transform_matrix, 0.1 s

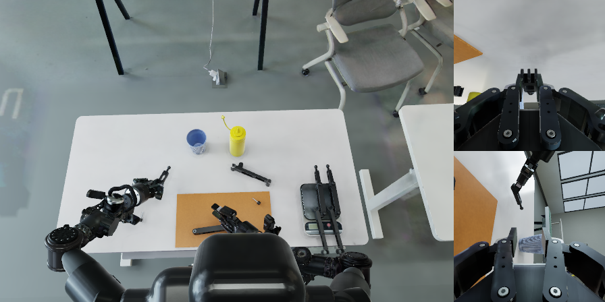R 307 46 143, 63 74 -24, 32 3 95, 36. L 440 277 47, 56 -35 -75, 46 88 -7, 21. Camera 34 -2 1272, 41 1 -91, 0 -100 -1
right matrix: -0.703 0.324 0.633 0.307 0.677 0.034 0.735 0.046 0.216 0.946 -0.243 0.143; gripper: 0.036
left matrix: -0.689 0.465 0.556 0.440 0.312 0.883 -0.351 0.277 -0.654 -0.069 -0.754 0.047; gripper: 0.021

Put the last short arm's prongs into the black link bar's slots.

right matrix: -0.704 0.324 0.632 0.307 0.676 0.035 0.736 0.046 0.216 0.945 -0.243 0.144
left matrix: -0.769 0.355 0.533 0.423 0.079 0.879 -0.471 0.254 -0.635 -0.320 -0.703 0.084; gripper: 0.010
